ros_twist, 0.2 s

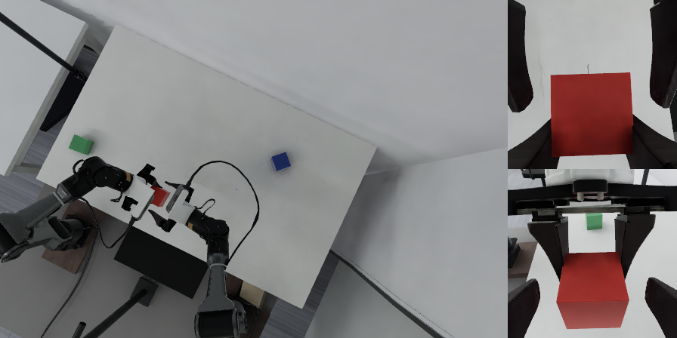R 238 51 161, 4 93 -37, 100 -6 -3, 89. L 240 85 149, -4 -46 -89, -100 6 1, 44. Camera 368 -199 1325, 6 4 -100, 44 -90 -1

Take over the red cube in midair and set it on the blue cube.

right_twist: {linear: {x: 0.005, y: 0.017, z: -0.008}, angular: {x: 0.00, y: 0.00, z: 0.00}}
right_gripper: {position: 0.088}
left_twist: {linear: {x: 0.000, y: 0.000, z: 0.000}, angular: {x: 0.00, y: 0.00, z: 0.00}}
left_gripper: {position: 0.033}
